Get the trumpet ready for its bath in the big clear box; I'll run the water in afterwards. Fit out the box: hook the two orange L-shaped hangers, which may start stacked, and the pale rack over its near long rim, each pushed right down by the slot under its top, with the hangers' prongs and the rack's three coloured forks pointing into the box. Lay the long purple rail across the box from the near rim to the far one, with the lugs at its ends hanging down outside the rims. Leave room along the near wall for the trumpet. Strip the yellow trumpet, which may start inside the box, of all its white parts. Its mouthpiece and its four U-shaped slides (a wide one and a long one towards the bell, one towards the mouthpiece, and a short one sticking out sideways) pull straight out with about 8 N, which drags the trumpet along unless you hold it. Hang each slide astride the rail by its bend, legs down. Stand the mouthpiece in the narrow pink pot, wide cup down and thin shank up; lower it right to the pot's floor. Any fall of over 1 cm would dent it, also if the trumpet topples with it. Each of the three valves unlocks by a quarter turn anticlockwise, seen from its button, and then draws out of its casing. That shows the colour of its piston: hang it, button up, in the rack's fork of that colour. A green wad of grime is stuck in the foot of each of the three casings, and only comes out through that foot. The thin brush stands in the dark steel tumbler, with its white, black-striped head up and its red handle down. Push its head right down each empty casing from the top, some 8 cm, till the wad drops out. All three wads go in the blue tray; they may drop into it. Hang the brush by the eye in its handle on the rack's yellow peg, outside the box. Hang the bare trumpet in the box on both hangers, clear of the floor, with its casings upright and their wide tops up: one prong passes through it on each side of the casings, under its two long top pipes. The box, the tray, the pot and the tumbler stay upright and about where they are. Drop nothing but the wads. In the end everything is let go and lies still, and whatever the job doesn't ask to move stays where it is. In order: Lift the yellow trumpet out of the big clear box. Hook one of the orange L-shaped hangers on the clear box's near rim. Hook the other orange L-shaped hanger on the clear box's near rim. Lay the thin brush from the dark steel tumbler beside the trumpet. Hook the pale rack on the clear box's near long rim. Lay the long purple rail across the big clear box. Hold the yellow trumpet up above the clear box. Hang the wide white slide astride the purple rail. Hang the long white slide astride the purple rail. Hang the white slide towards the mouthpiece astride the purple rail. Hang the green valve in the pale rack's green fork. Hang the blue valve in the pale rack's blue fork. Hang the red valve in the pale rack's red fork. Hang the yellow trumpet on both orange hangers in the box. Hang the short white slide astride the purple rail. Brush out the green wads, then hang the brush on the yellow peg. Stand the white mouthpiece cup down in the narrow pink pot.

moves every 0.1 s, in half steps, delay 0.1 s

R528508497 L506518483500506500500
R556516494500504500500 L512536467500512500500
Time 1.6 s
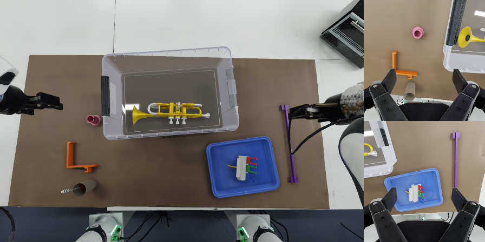C583 R598634268500600498600500491089e602584151 L397637276503600499599497516089e398586157

R583526489 L517552451500518500500
R576524489 L516544453503516499500
R581524488503502499500 L520546439504518500500
R582524484 L523548431504520500500
R590524482506502499500 L528558423504524500500
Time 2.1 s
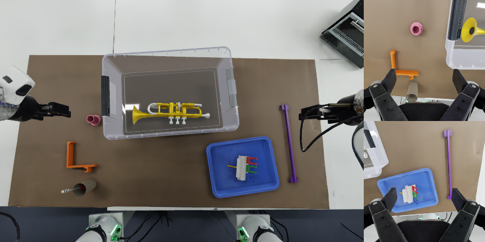C583 R610638268499600497599500488089e604584151 L399646271502600497600498509089e399585153

R574518481 L523546434506520499500
R576518478506502499500 L529550433506522499500
R578518474 L532554432506524499500
R588522474504502498500 L538562427506528499500
R574516474 L533550438506522499500
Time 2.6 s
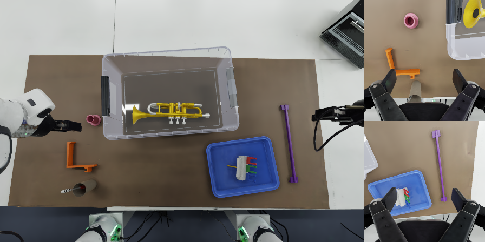C583 R624642267499600498599501485089e606584150 L403656262501600497600499496089e400583143

R578518474504502498500 L534550436506524499500
R580518475 L537550436507526497500
R590522475504502498500 L544556431507528497500
R576518478 L538546441507522497500
R578520479 L541546441506524499490
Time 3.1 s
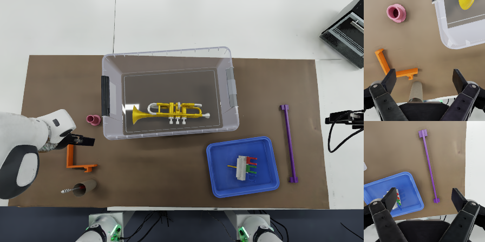C583 R639646265499600498598501481089e608584150 L410667252501600497598499482089e401583135

R580522483504500498500 L545548441506528499490
R589524484504502498500 L552554438507532497490
R575522487 L542544449505526496500
R551516490 L545544448505526496489
R525510497 L550544449507528497489
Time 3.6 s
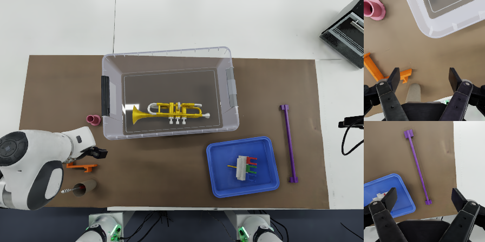C583 R652650262499600499598501478089e609584149 L418677243500600497594499467079e401583129

R512506500 L560550448507532497490
R508504503 L550538456506526499500
R508504503 L554538456506528499489
R509504501 L558538459507530497489
R507504500 L568544458505534496489
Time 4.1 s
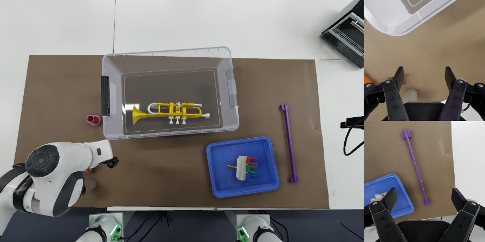C583 R654650262499600500598501479089e610584150 L428686236499600497587499450057e402583126

R506504499 L552534464505528496500
R504502498 L557534467504530498489
L562536474504532498489
L576542475505536496489
L562536481504528498500
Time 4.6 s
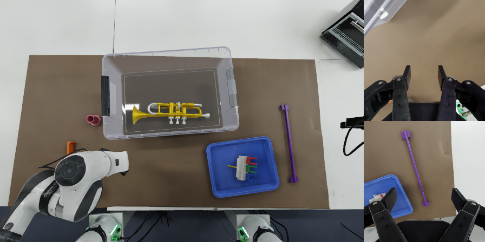C583 R654651262499600500598501480089e610584150 L438693231499600498577500436046e402583126

L566540486502530497488
L572544492499532497489
L584548495499536497489
L568540498499528497500
L573538504499528497491
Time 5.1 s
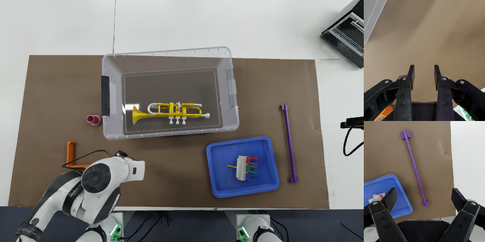C583 R654651262500600500598500480089e610584150 L451699227499600500564501423034e403583129

L578536512499532497491
L592536516499536497492
L573530516499530497500
L576532523500530500500
L579532529500534500500
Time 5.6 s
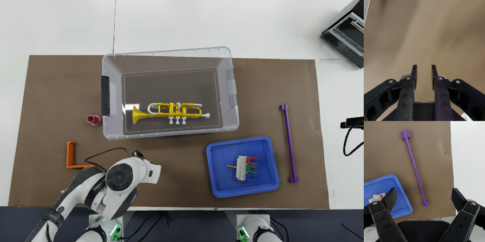C583 R654651262500600500598500480089e610584150 L464705227500600500550500413025e407583138

L588534533502538501500
L574528529500530500500
L577530535500530500500
L580530542500532500500
L585530545502536501500
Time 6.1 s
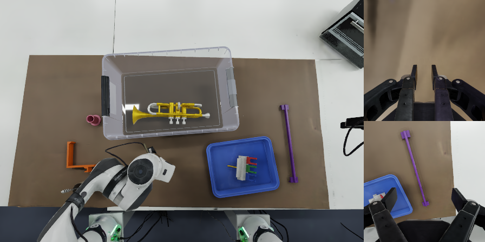C583 R654651262500600500598500480089e610584150 L476710230500600500534500406025e411585149

L577526540500530500500
L570526538501528498500
L562522537501524498500
L554518537501522498500
L548514533502520501500
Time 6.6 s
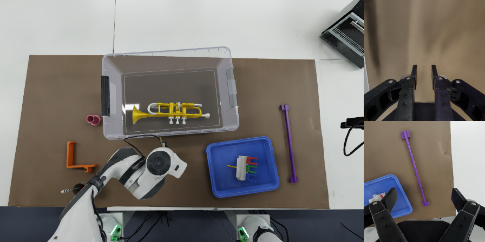C583 R654650262500600500598500480089e610584150 L488714235500600499519500402025e416588160

L543512530502518501500
L534510524502516501500
L529508521500514500500
L526508519500512500500
L524506518501512503500
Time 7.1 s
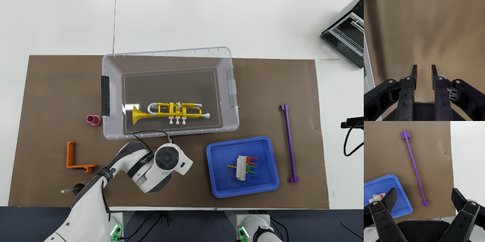C583 R654650262500600500598500480089e610584149 L494716238501600500512500401025e419591166

L524508518501512503500
L521506516501510503500
L514506511499508502500
L509504508499508502500
L505502508499506502500
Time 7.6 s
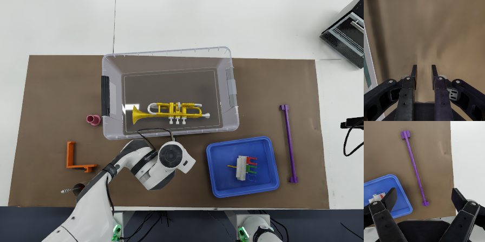C583 R654651262500600500598500480089e610584149 L496716240501600500509500400025e420592168

L503500507501506503500
L503500507501506503500
L504500505
L503502502
hold
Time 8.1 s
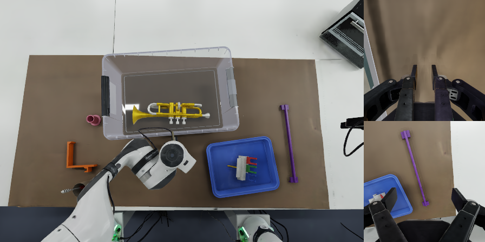C583 R654651261500600500598500480089e610584149 L497716240500600501506501400025e420593169

hold
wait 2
L499502502
L499508502
L499512502
L500516500
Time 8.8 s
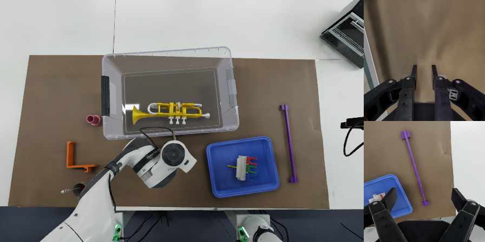C583 R654651261500600500598500480089e610584149 L497717241500600500505500400025e421593170

L500518500
L501518503
L502518504
L504520505
L503520507
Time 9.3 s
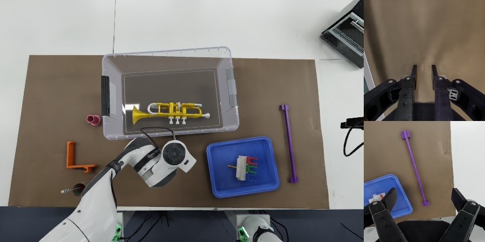C583 R654651261500600500598500480089e610584149 L496720240498600499505499400025e421594171

L505520508
L503520507
L503520507502496497500
L503520507502496497500
L502520508504496498500
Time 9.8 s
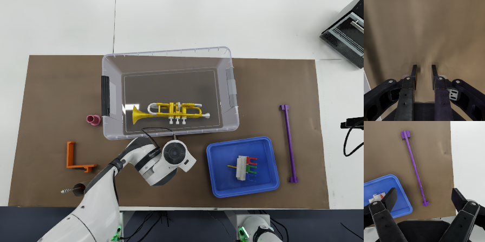C583 R654651261500600500598500480089e610584149 L497723240498600498504499400025e422595172

L502522508504496498500
L502528508504494498500
L501528506502494497500
L500500500500500500500
hold
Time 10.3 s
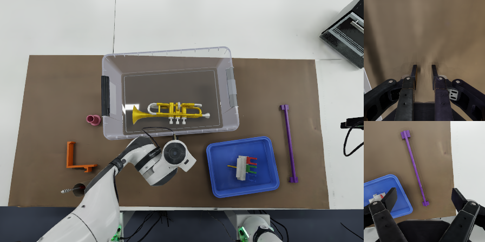C583 R654651261500600500598500480089e610584149 L497723240498600499503499400025e422595173

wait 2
L500472500
L500442500
L520414494
L539392484
L566378471499500494500
L586376463495498492500
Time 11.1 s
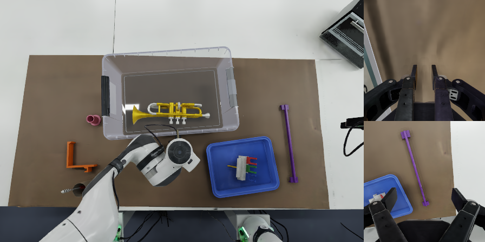C583 R654651261500600500598500480089e610584149 L501713241497600499502499400025e422594171

L592386464487502480500
L589398469477504469500
L576414482471508460500
L561422494469512456500
L549430505469512456500
